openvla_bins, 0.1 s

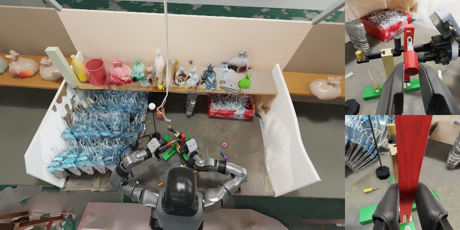R 59 154 1020, -51 -54 67, 85 -43 30, 16. L -28 156 930, 82 -28 50, 52 72 -46, 16. Camera 1120, 1 -56 -83

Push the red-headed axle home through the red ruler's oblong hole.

128 128 128 128 128 128 1 130 127 128 128 128 128 0
